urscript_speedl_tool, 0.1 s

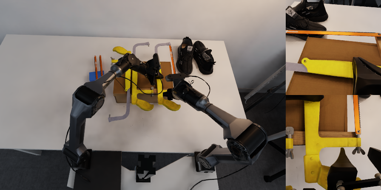R 189 734 390, 14 91 40, 99 -15 0, 50. L 112 737 498, 75 66 7, 10 0 -100, 0. Camera 886, 2 89 46, 100 -2 0

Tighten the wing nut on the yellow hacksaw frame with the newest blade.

speedl(in_tool([-0.024, 0.003, 0.033, -0.02, -0.02, 0.00]), a=5) # right
rq_move(128) # right
speedl(in_tool([0.000, 0.000, 0.000, 0.00, 0.00, 0.00]), a=5) # left
rq_move(255) # left
